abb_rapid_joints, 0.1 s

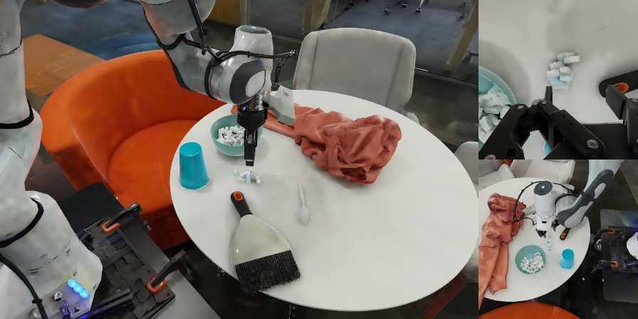R joints -36 21 32 -132 -22 147 -120, 518 -28 104, 0 -2 -100, -75 -66 2, 65. Camera 28 -496 701, 51 54 -67, 72 -69 -1
MoveAbsJ [-36.3,20.8,31.7,-132.3,-22.5,147.5,-119.6], vmax, fine, tool0;
g_MoveTo 64.7;

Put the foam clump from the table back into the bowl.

MoveAbsJ [-35.3,29.2,28.9,-127.9,-28.4,150.3,-124.9], vmax, fine, tool0;
g_MoveTo 64.5;
